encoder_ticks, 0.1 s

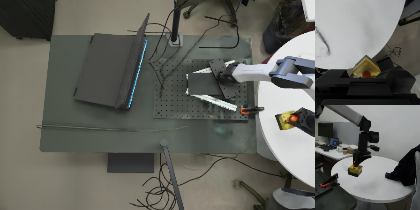R joints 123 119 94 -66 0 -6, 292 182 203, -3 -2 -100, 62 -79 0, 37. Camera 217 -417 1300, -18 6 -98, 37 93 -1
3443,3408,3117,1291,2047,1984,37

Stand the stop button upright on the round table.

3512,3428,3106,1335,2045,2010,0
